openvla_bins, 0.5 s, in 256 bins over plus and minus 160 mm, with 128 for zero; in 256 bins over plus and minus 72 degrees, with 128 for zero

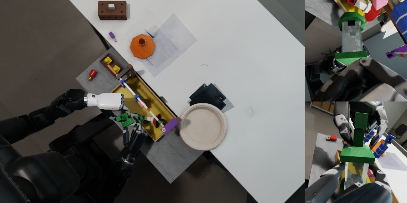R -99 80 1011, -32 -91 27, 81 -42 -41, 40, tips -14 80 179, -17 138 189, -23 87 125, -40 84 125, -57 84 116. L -113 72 969, 53 77 36, 84 -40 -38, 30, tips 21 95 170, 22 149 175, 26 104 118, 46 107 114, 62 108 107. Camera 1102, 0 -10 -100

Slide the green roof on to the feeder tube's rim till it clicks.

126 127 129 128 128 128 0 128 128 128 128 128 128 128 128 128 128 128 128 128 128 128 128 128 127 128 128 128 108 128 127 128 128 129 128 128 128 128 128 128 128 128 128 128
